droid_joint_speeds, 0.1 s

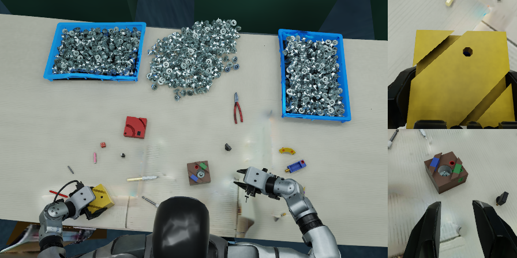R joints -9 -89 15 -19 53 -2 47, 229 -142 136, 25 77 -59, 96 -28 5, 29. L joints 36 71 19 11 -38 -15 -62, 139 304 40, 39 -56 -74, -80 -60 3, 72. Camera 42 -8 1158, 31 1 -95, 7 -100 1

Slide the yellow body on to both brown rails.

[0.52, 0.84, 0.14, -0.22, -1.01, -0.88, -0.78, 0.13, -0.60, 0.51, -0.44, -0.14, -1.03, 1.01, -0.71, 0.62]
